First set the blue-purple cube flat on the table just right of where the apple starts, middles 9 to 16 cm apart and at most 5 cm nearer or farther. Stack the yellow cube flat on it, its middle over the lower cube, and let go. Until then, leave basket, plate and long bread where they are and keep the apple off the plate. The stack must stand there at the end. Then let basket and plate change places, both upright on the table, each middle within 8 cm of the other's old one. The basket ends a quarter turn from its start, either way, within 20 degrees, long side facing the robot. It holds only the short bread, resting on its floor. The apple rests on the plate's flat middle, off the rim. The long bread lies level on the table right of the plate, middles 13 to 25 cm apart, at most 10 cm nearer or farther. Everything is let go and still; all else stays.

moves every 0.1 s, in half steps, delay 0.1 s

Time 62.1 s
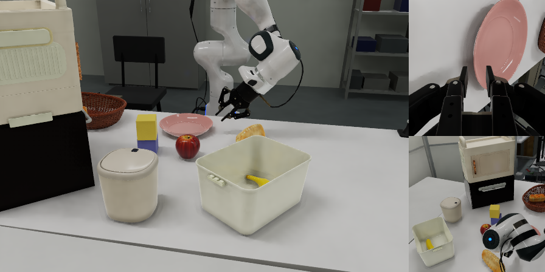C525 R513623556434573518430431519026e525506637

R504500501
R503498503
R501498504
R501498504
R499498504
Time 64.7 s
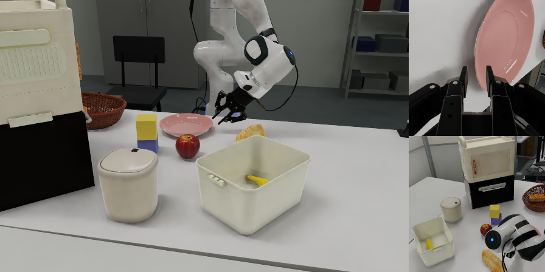C525 R508628560435573520429432518026e524506636

R466542490
R474536488
R482528486
R488522485
R491518482495498503500
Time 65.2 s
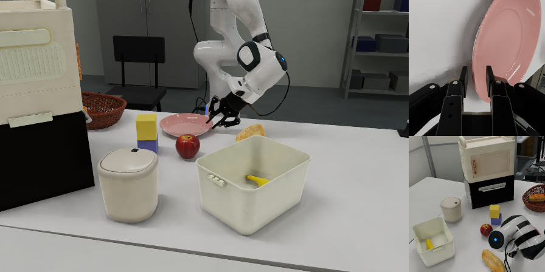C525 R505632561435573520429432518026e523506635

R491516482495498503500
R492514486
R495510491
R500504494500500500474
R503500495500500500474
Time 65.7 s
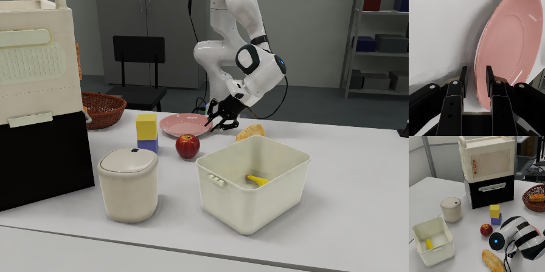C525 R503635560434573518430431519026e523507633

R503496495500500500475
R503496495500500500490
R503496497500500500495
R504498499500500500495
R502498501500500500495
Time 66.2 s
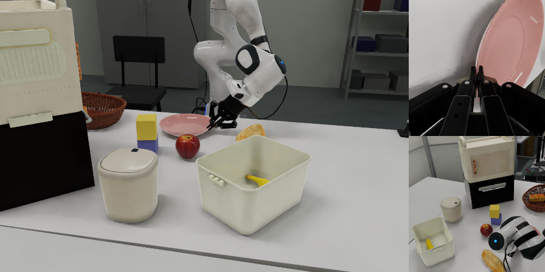C525 R503634559434573518430431519005e523507634

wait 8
R501476502502496499495
R502452501502492499495
R522410496502480499495
R542374493502470499495
R582366490502460499495
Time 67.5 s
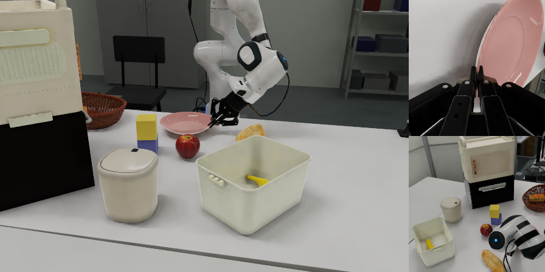C525 R507625556432573512428431513005e525506640

R617370487502452499496
R643400484502448501495
R654428481504448501496
R657454476505450503496
R658470472507450502495
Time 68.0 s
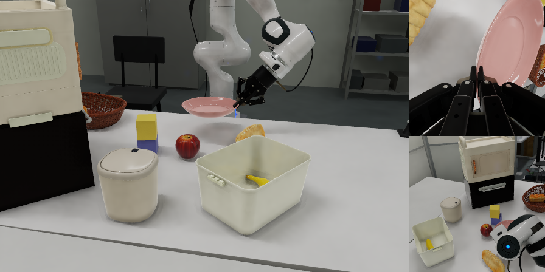C525 R535609552432573488428431491005e528504649

R659478466507450502496
R661482459507450502496
R661486453507448504496
R664488448505448505495
R665496445505448505496
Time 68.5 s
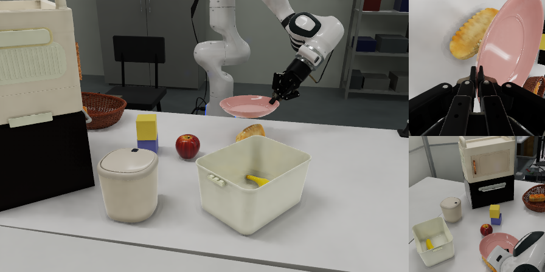C525 R563606548439573470433432471005e532505646

R667504445505448505496
R664528446505448505496
R660552447505448503496
R632582452505450503495
R606604457505454503495
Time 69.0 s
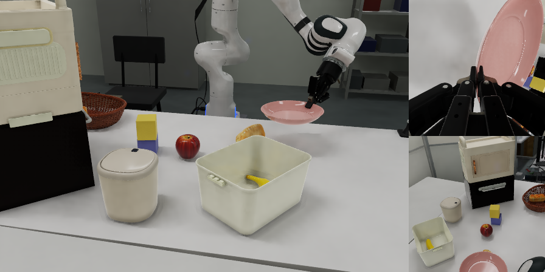C525 R592611542450572452447431452005e538509634

R570608467504462501495
R547602473502470501495
R528582480500480500495
R517564485499486498495
R511546489498490499495
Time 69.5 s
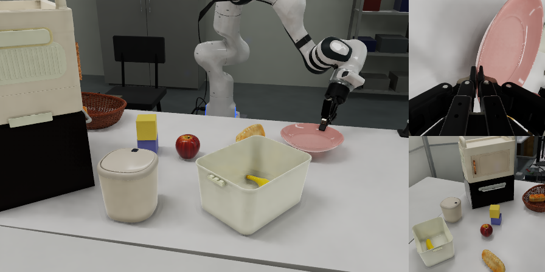C525 R600631538458573446457432441005e543515622

R508534492497492497495
R506518492497494497495
R505508495498494499495
R505502495
R503502495
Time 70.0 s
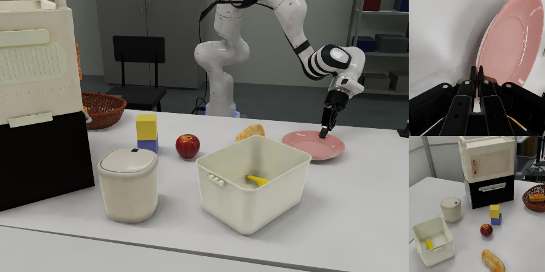C525 R601634538459573445458431440005e544517620

R503502495
R503502495
R501502496499498498520
R499502498499498498520
R500500500499500498520
R498500501499500498508
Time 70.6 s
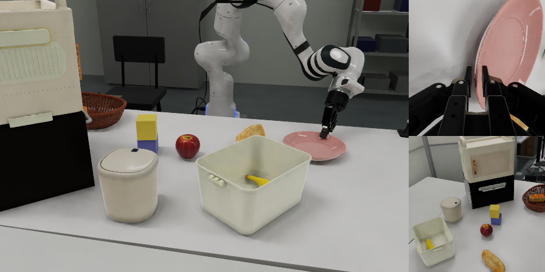C525 R601634537460573444459431440025e544517620

hold
hold
R498496501
R498496499
R498496499
R498496499
R498496501
R498496501
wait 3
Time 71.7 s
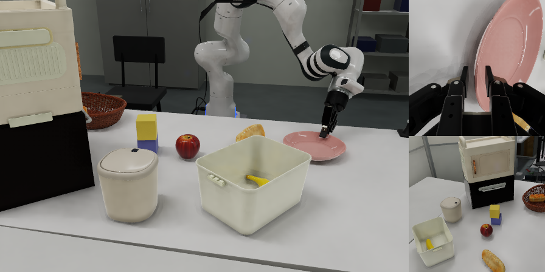C525 R601634537460573444458431440025e544516620

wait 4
R512482515
R522462529502500499500
R521432534505500497500
R511408534509502495500
R460392515517502493510
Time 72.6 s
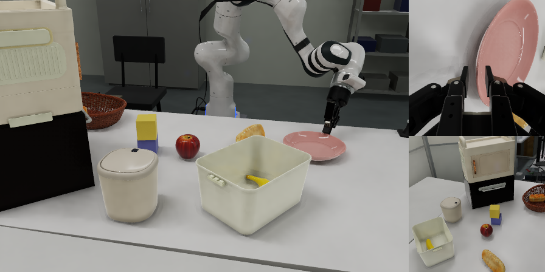C525 R605626540463575445456434439025e541513627

R412386495521500492510
R363410477524498489516
R334434468525498487507
R319462468525498485513
R319480472527496484507
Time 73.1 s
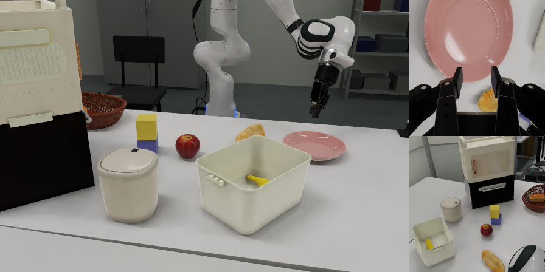C525 R583612534468584456451445432041e533506640

R325490472526496483513
R331494473526496483507
R336496469524496481513
R339496464526494481507
R341498462526494481513
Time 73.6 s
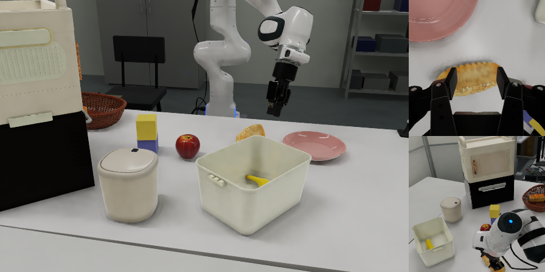C525 R544610527478593471445464425061e525504647

R342498460525494479507
R346498452525494479513
R349498445525494479507
R350504441528494480513
R349510437530494480507
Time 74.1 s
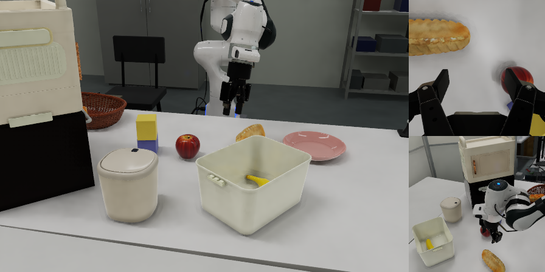C525 R513608522488598482442478422074e520505643

R352524434530494480512
R355534431529494478506
R390552438524494481508
R423564444521494484500
R467554455513492488500
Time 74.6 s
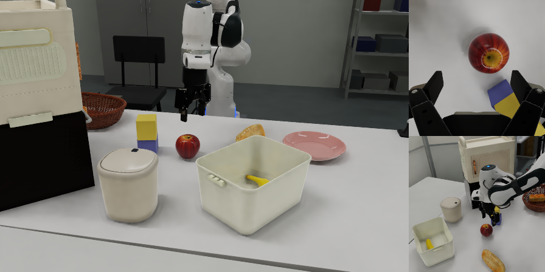C525 R484613515496600495440494420088e513508630

R499536465510492491500
R512516474506494492500
R516504481506494492500
R517500485506494492500
R517502487504494493500
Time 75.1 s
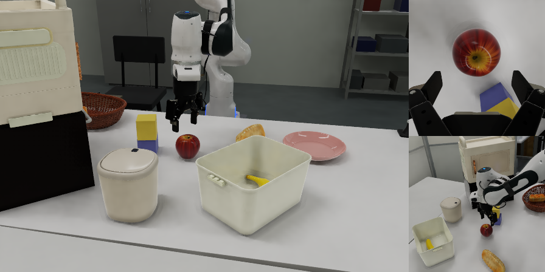C525 R482616513498600498441497419088e511512623

R513506486503496495500
R510508489
R505506495
R499504498
hold
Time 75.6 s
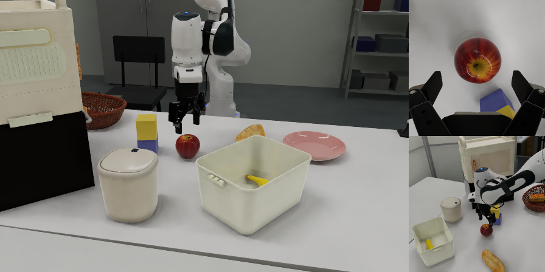C525 R485618511500600499443499418088e511513621

R497498503
R497496503
R499496504
R501498504
R501498504
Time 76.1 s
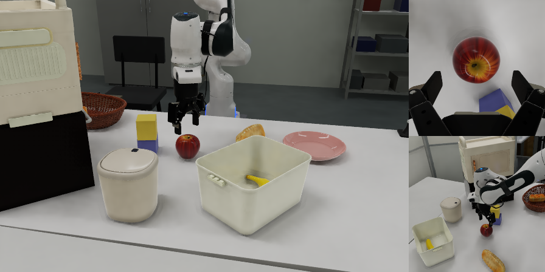C525 R484617511500600499442499418088e511513621

R501498504
R501498504
R501498504
R501498504
R501498504
R501498504
R501498504
R501500504
R501500504
R501502504
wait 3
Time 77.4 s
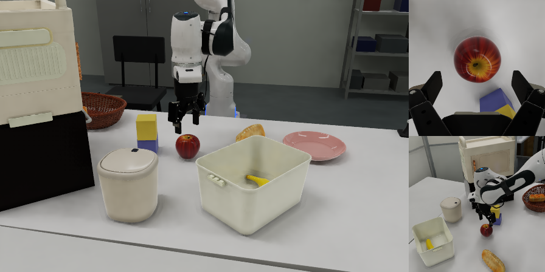C525 R484617511500600499442499418088e511513621

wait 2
R499526498
R499554498
R499572496
R497584490
R496576486
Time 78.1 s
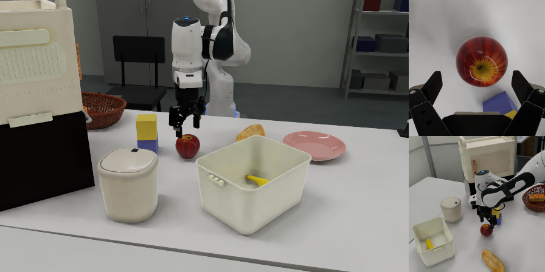C525 R485624513501600500443500418088e511513620

R496562485
R495540483
R495524483
R495514483
R495510483
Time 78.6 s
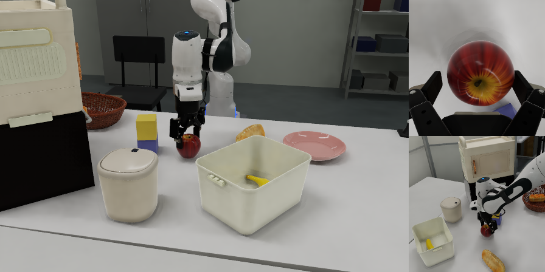C525 R485630513501600500443500418088e510515617

R496510485
R496510486
R497508488500500500460
R498506492500500500460
R498500492500500500460
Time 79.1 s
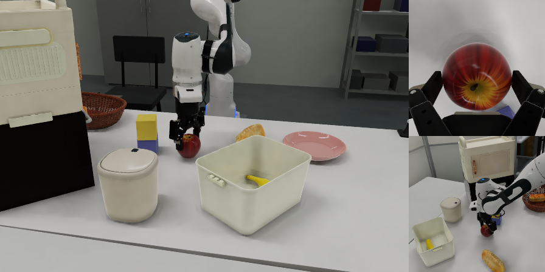C525 R484632512500600499443499418078e510515616

R498500494500500500460
R499500496500500500460
R499500498502500499460
hold
hold
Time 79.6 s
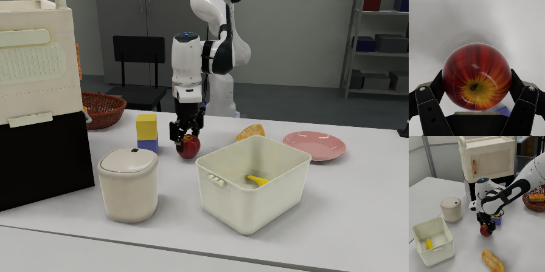C525 R484632510500600499443499418077e510516616

hold
R502500506
R502500506
R502500506
R502500506
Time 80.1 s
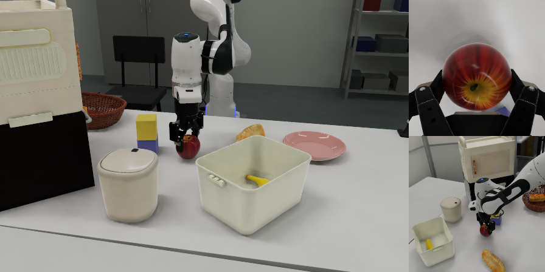C525 R484632510500600499443499418077e509516615

R501500504
hold
hold
hold
R501474502
R502446501
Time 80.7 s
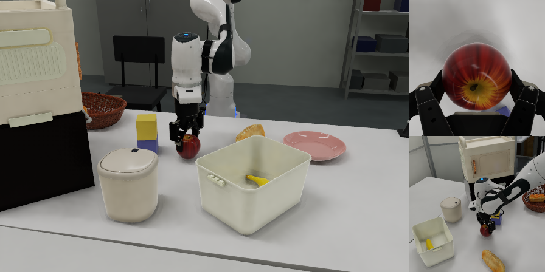C525 R484632511501600500443500418077e510515616

R521398501
R540356502
R587348508
R626358514
R663402520
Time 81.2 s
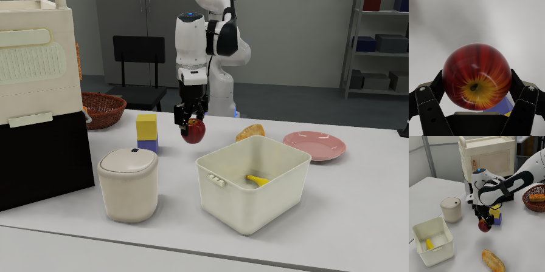C525 R493612511501600501443502418077e513512621

R680444522
R683482525
R680504528497504503490
R676512529497504505490
R671512527495504505490
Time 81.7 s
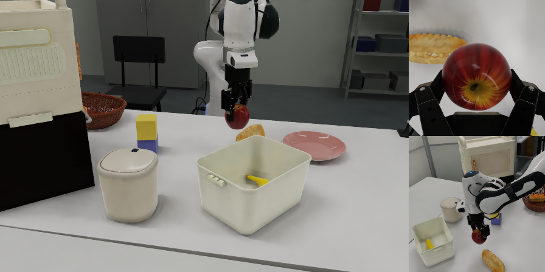C525 R530607514502600502444503417077e520510626

R669510521493504506490
R668512515491504506490
R669520511491504505490
R669526504491502505490
R659538499493502504490
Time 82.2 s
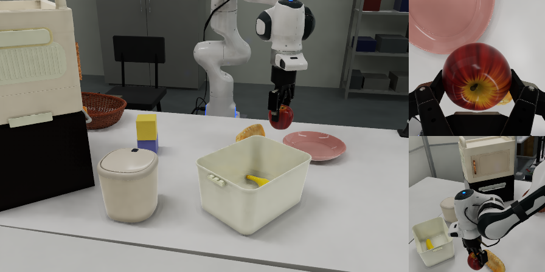C525 R565610520502600503443503418077e527511625

R649546493493502504490
R616562485493504504490
R588574481492504502490
R550576476492504502490
R524570475492502502490
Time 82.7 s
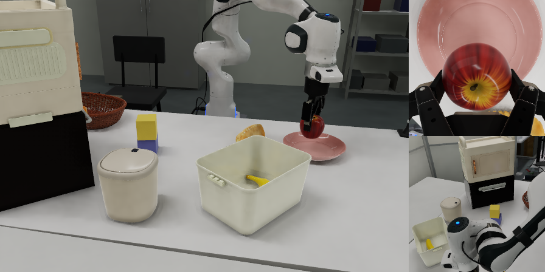C525 R587622522501600503443503418077e532515618

R508552477492502502490
R504536478490502503490
R503516481490502503490
R502504483490502503490
R500500485490500503490
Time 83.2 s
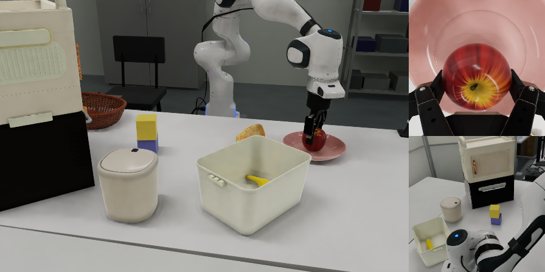C525 R588630521501600503443503418077e534518614

R500500485490500503490
R501500487492500502514
R502500491494502502512
R501500496496502501512
R500500500496500501508
